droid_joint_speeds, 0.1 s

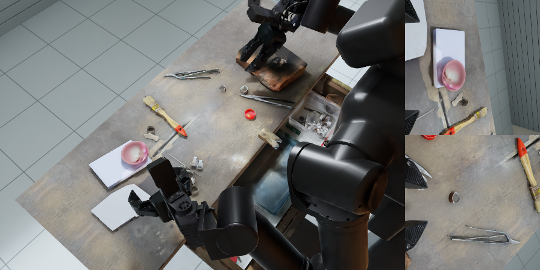R joints -21 -42 22 -126 7 75 63, 455 -192 92, 31 42 -85, 83 -56 3, 42. L joints 19 7 30 -152 -15 69 -57, 373 337 145, 78 -22 -58, -26 -96 1, 103. Camera -15 588 1026, 36 -42 -83, -76 -65 0

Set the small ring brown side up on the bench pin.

[-0.14, 0.01, 0.16, 0.08, 0.00, -0.04, 0.01, 0.59, 0.00, 0.00, 0.00, 0.00, 0.00, 0.00, 0.00, 0.00]
